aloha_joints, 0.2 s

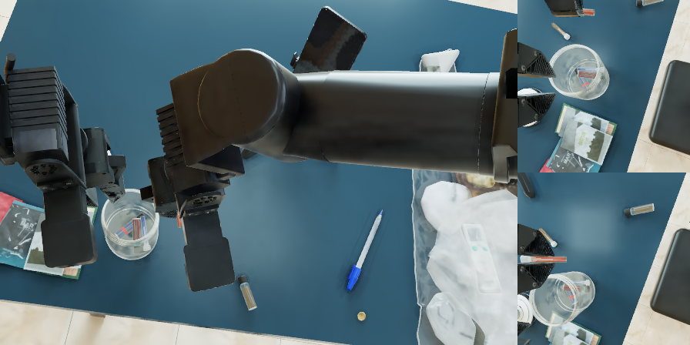R joints -115 -14 123 -102 10 -23 52, 384 22 147, 13 7 -99, -33 94 2, 7. L joints -65 54 -72 -119 -23 -11 -84, 386 127 145, 11 -11 -99, -29 95 -14, 19. Camera 123 -1 868, 41 -10 -90, 10 -98 16
[-1.133, 0.943, -1.261, -2.080, -0.394, -0.186, -1.458, 0.18, -2.001, -0.252, 2.153, -1.772, 0.175, -0.398, 0.907, 0.07]

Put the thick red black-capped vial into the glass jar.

[-1.117, 1.090, -1.263, -2.045, -0.482, -0.433, -1.304, 0.28, -1.949, -0.137, 2.088, -1.706, 0.172, -0.379, 0.987, 0.00]
